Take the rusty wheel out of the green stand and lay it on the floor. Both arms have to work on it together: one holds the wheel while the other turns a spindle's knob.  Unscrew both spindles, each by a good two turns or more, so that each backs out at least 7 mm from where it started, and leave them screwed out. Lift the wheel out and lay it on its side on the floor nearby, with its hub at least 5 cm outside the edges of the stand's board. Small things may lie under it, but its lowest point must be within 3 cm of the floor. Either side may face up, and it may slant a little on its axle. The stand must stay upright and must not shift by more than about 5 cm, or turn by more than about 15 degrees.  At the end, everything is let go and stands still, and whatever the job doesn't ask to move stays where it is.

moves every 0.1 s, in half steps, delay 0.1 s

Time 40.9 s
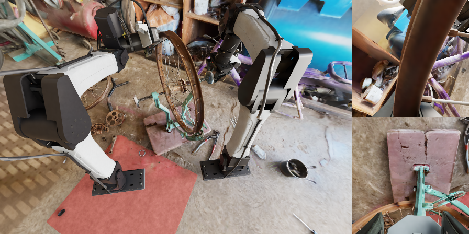C559 R542603362486599504537509408054 L489557374592503540522580444014

R467496476487498513500
R465496488501498518500
R460494500513496523500
R458490506535494532500
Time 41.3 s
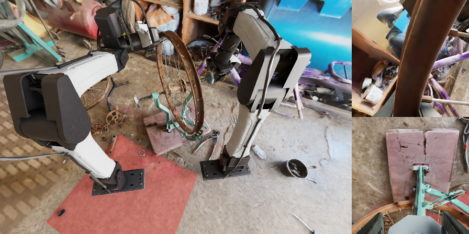C559 R542603362486599505537510407054 L489557374592503540522580444014

R455484512552492539500
R455478514564490545500
R453468516570488549500
R453462514572484550500
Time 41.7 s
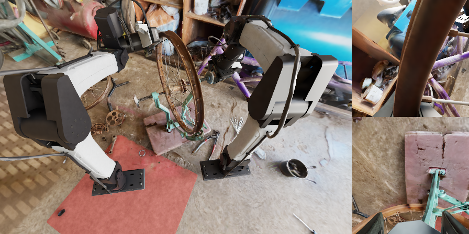C559 R542604363478593530533536413054 L489557374592503540522580444014

R453460510572482548500
R456456508574480546500
R456454506574480544500
R458450502576480542500
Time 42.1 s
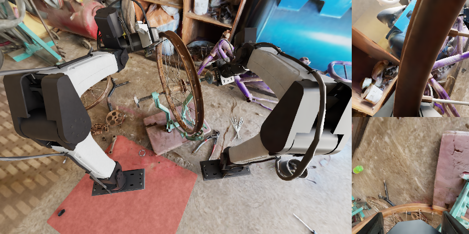C559 R540603366465574558526567431053 L489557374592503540522580444014

R460450498576480542500
R460446494578478540500
R460442492578478540500
R463442486580478536500
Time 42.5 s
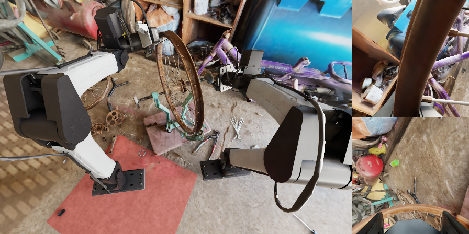C559 R540601368457545579514589457053 L489557374592503540522580444014

R463442480580476534500
R463444476581476530500
R463446470579474528500
R465468472559476521500
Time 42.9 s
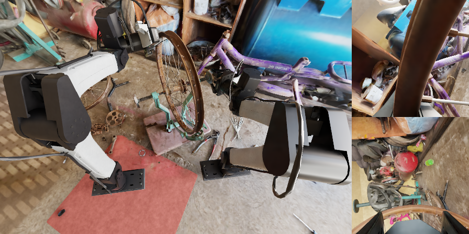C559 R539599369453511588499599487054 L489557374592503540522580444014

R467490472541478514500
R467490470528480505536
R469492470518482499536
R479486473514488495520
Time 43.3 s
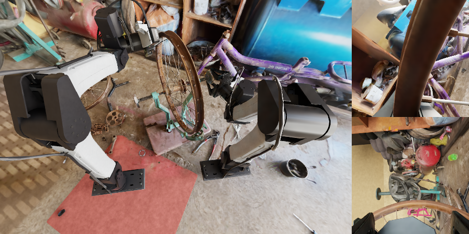C559 R533601367443498582491599496089 L489557374592503540522580444014

R509474486518502493500
R520476493516510493500
R526476497516512495500
R530500499496510490509
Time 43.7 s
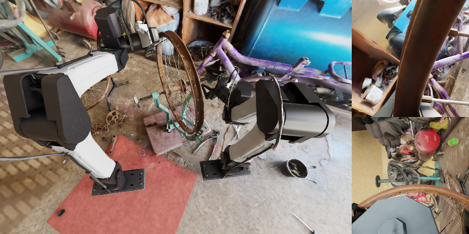C559 R531600365440497580491600497090 L489557374592503540522580444014

R536524506477508485509
R536528504453506474505
R532530504434502467500
R524532493418500462500
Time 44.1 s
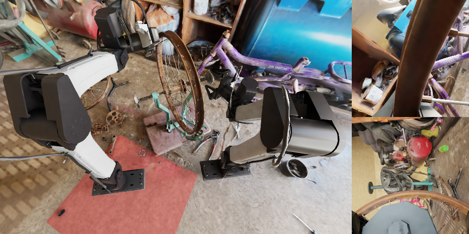C559 R536598366444510582500599488098 L489557374592503540522580444014

R519550479400500461500
R516568463382500458500
R512566451374502454500
R513552443372500450500
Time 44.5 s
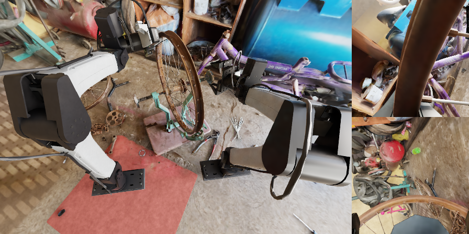C559 R540599369448541575513590459098 L489557374592503540522580444014

R509548436368498448500
R510552426364498447500
R512550416366500447500
R506542414374500448500
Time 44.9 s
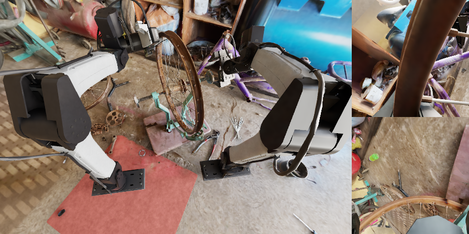C559 R539599369460579547528559424098 L489557374592503540522580444014

R502534412384500452500
R494528420410500462500
R487520431433500475500
R487512435455502486500
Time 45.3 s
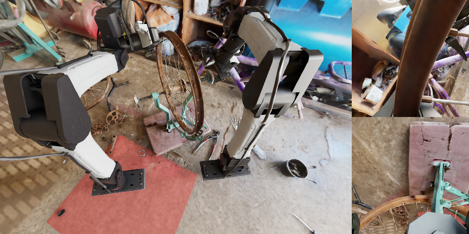C559 R538602366477597512538520410098 L489557374592503540522580444014

R491504447468502492500
R502504458476504495500
R507504470482504495500
R509504476484504495500
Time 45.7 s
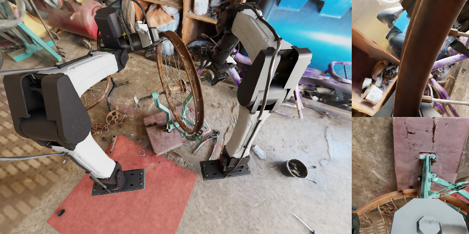C559 R536602362477597505538513409098 L489557374592503540522580444014

R509506478484502495500
R507506480486502495500
R507506484490502496500
R505502488494500498500
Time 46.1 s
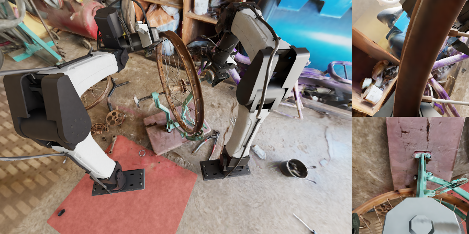C559 R536603360479598500538508408098 L489557374592503540522580444014

R502500494
hold
hold
hold
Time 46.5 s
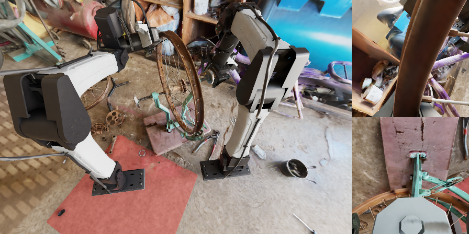C559 R537603358480598498538506408098 L489557374592503540522580444014

hold
R500500502502500500460
R500500502502500500460
R500500502502500500473
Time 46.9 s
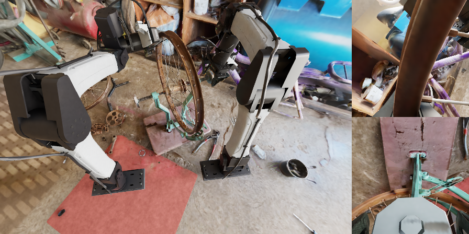C559 R537603358480598498538506408059 L489557374592503540522580444014

R500500502502500500494
R500500502502500500495
R500500502502500500495
R497498514514500505505
R493496526526500509500
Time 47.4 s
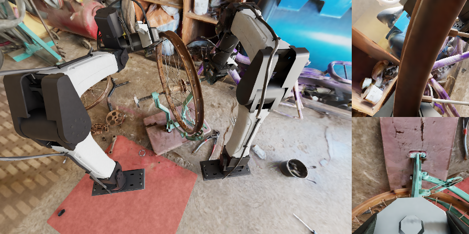C559 R537603358480598498538506408059 L489557374592503540522580444014

R491492530543498518500
R488488535559498525500
R488484535569498529500
R488480535573498532500
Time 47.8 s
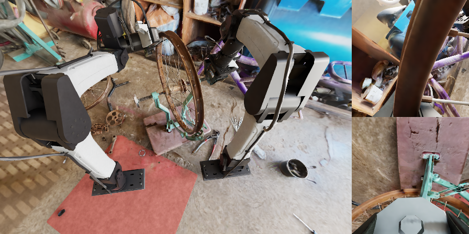C559 R536603360471594520536529411059 L489557373592503540522580444014

R488478535573496532500
R488474533573496532500
R490470532575496532500
R491466530575496532500
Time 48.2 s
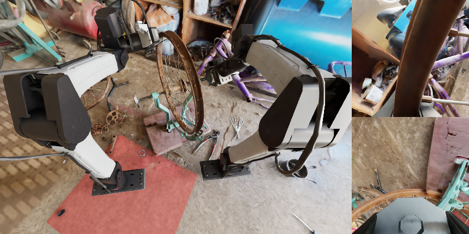C559 R535602362459578548529561427059 L489557373592503540522580444014

R491462528577496532500
R493458526577496532500
R493454522579498532500
R495450520579498532500
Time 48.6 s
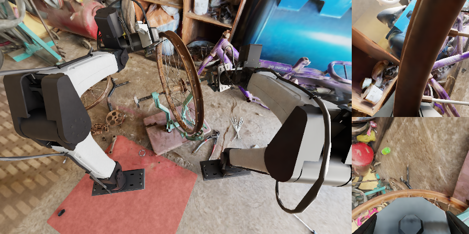C559 R535601363450551570519585451059 L489557373592503540522580444014

R495448514579498532500
R496448510579498532500
R496450506577498530500
R498452500575498530500
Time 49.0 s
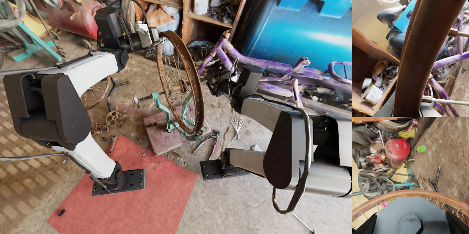C559 R534599365444518581505598482059 L489557373592503540522580444014

R502472502555500523500
R502492504535502518500
R502496504519504513532
R502496504508504508532
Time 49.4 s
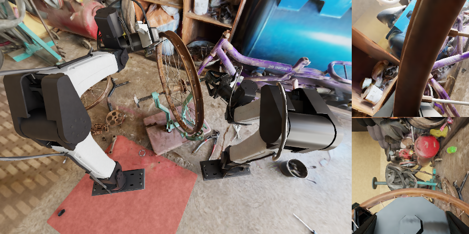C559 R534598366443496582495600501070 L489557373592503540522580444014

R500490500506502504520
R498476496512500501500
R496476496512500499500
R496478496512500499500
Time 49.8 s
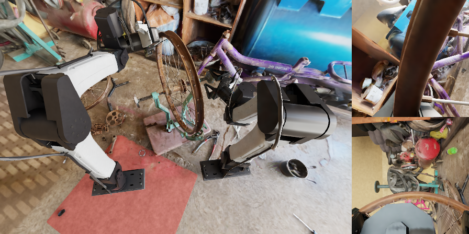C559 R535599366445496583493600500090 L489557373592503540522580444014

R504506498490498494508
R514534501468496490508
R522538499445496479505
R526530499431496469500
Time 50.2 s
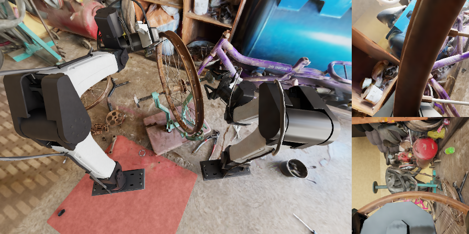C559 R536601366445505583496600492098 L489557373592503540522580444014

R521530489418496464500
R513548475400496461500
R510566458382496458500
R509562446372498456500
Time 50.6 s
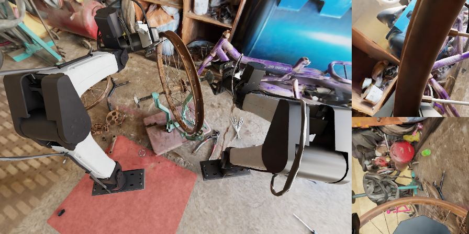C559 R539599369448532579509594468098 L489557373592503540522580444014

R509548438370496452500
R505544430366494449500
R506546422364494449500
R506544412362496449500
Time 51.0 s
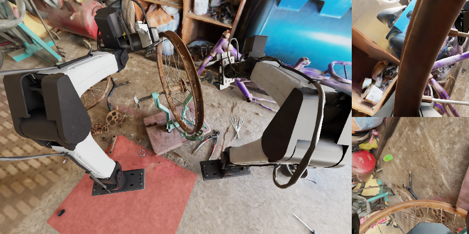C559 R540599370458569558523571433098 L489557373592503540522580444014

R500536410370496452500
R494528408378496454500
R488526415406496465500
R486520423429498477500
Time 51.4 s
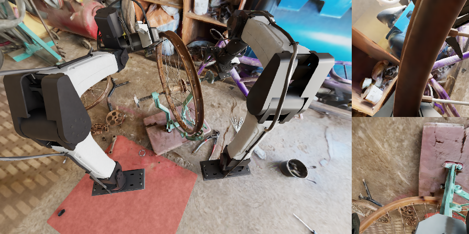C559 R539602369476595519537527411098 L489557373592503540522580444014

R486512425450502490460
R485506433462502496460
R479502445472502505473
R468498464481500511494
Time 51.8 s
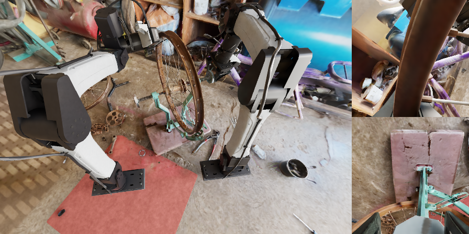C559 R542603363486599506538511408056 L489557373592503540522580444014

R467498468483500513500
R465498470485500513500
R465498470485500513500
R467498470485498513500
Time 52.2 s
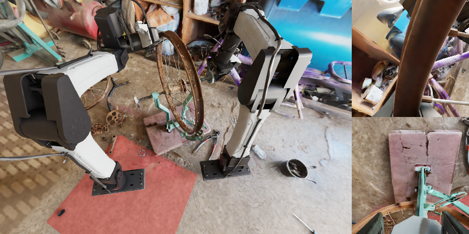C559 R542603363486599505537510408054 L489557373592503540522580444014

R463496482497496518500
R460494494509496522500
R458490500531494532500
R456486504548492538500
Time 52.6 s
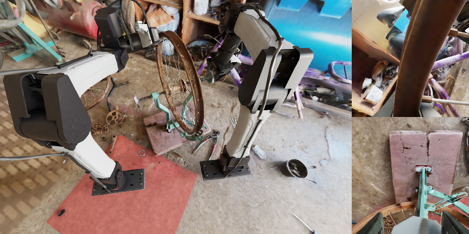C559 R542604363486598510536514408054 L489557373592503540522580444014

R456480508560490545500
R453470510564488547500
R454468508566484547500
R454464506568482547500
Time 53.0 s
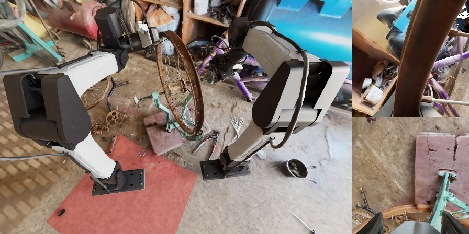C559 R542604365474588539531546417054 L489557373592503540522580444014

R454462504570480545500
R456460502570480543500
R456456498570480543500
R458454494572480544500
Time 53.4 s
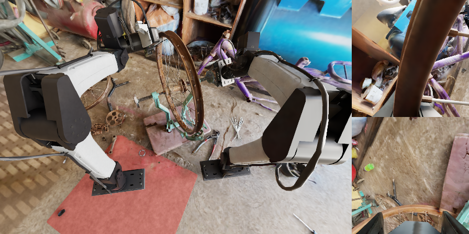C559 R541602367463566565524575438053 L489557373592503540522580444014

R458452490574478542500
R461448488574476540500
R461448484574476538500
R461446478576476536500
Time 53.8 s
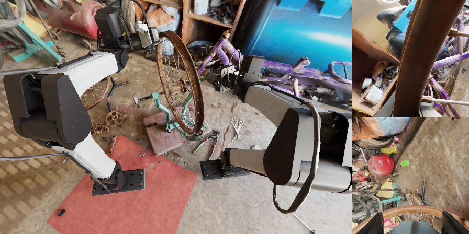C559 R540600368456535583511593466053 L489557373592503540522580444014

R463448474577476532500
R461450472577474528500
R465470474557476519500
R467492474540478510500
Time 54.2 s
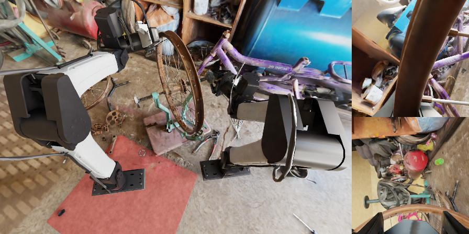C559 R539598369452503588495600494054 L489557373592503540522580444014

R469494472526480501537
R469494472516480497537
R473486475514484495520
R497476486516496495500
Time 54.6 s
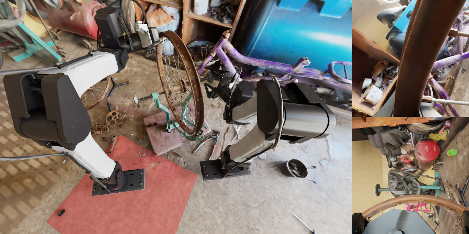C559 R533600367443497582492600498090 L489557373592503540522580444014

R510482492512504495500
R514486495510506496500
R522512499490506492508
R526536503471502487508
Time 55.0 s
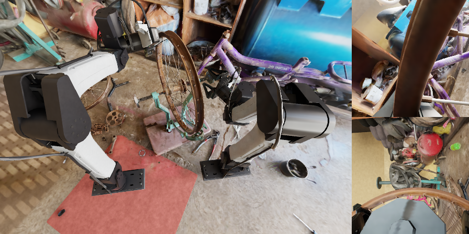C559 R533599366442495581492600500093 L489557373592503540522580444014

R534538502447502475505
R534532502432502467500
R524530493416500462500
R519550479398500459500
